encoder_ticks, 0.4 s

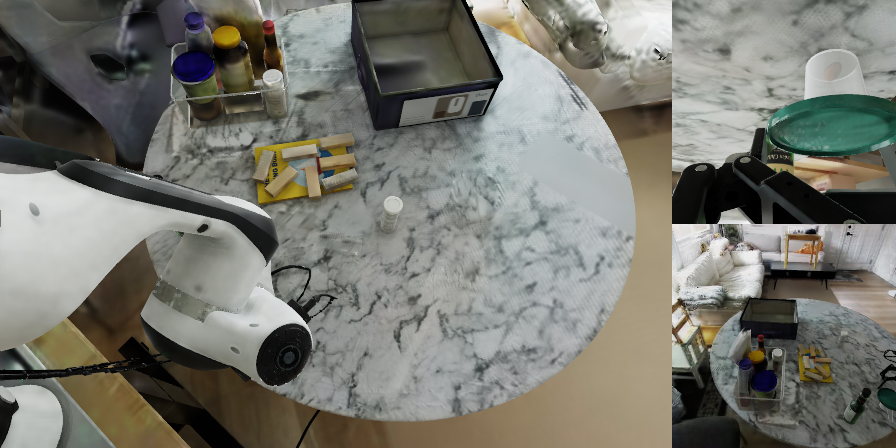R joints -51 14 20 -147 46 129 -157, 354 -64 57, 6 67 -74, -100 8 0, 89. Camera 300 -388 774, 35 29 -89, 64 -77 1
1471,2205,2271,374,2572,3512,260,89

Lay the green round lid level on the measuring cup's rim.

1465,2046,2264,353,2550,3382,331,89
